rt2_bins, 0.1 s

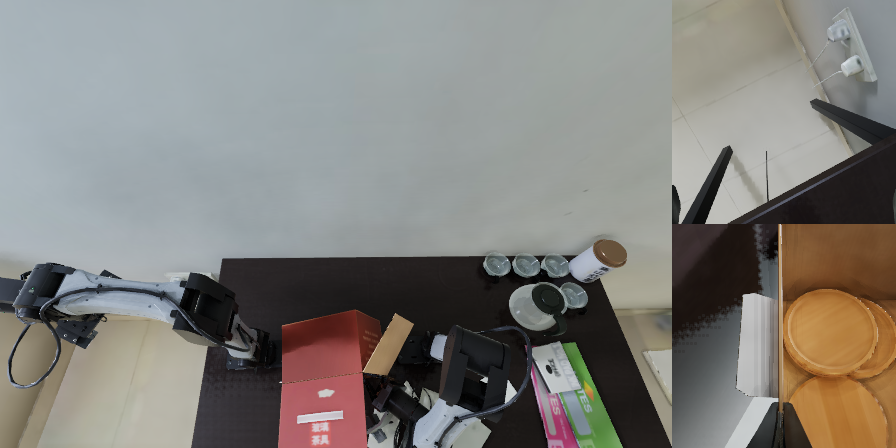R -69 -35 81, 62 70 -35, -4 47 88, 2. L 65 543 255, 21 20 -96, 89 -45 10, 98. Camera -162 47 1001, 50 -2 -86, -3 -100 1

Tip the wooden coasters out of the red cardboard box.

0 130 127 128 127 123 130 255 128 128 128 128 128 128 0
